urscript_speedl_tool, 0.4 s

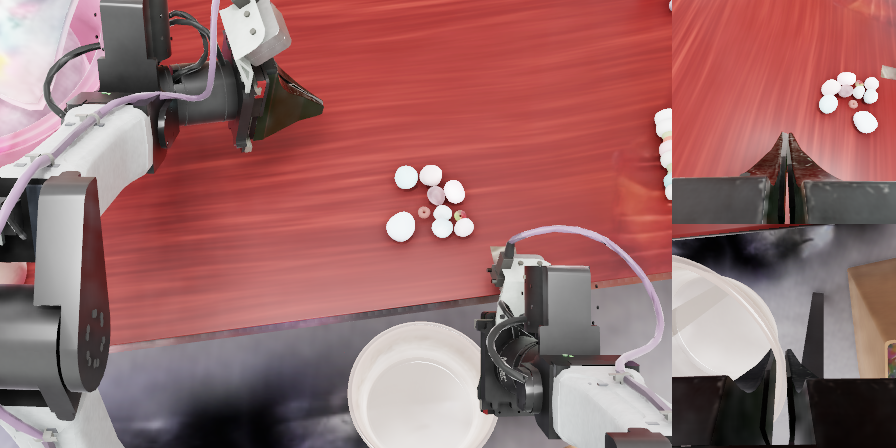R 150 921 166, -20 92 33, 98 19 5, 8. L -36 758 425, 93 27 26, 30 -11 -95, 0. Camera 860, -1 93 36, 100 2 0

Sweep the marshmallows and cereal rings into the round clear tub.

speedl(in_tool([0.034, -0.005, 0.013, -0.15, 0.18, 0.39]), a=5) # right
rq_move(255) # right
speedl(in_tool([-0.073, -0.005, 0.110, -0.34, 0.20, 0.23]), a=5) # left
rq_move(255) # left
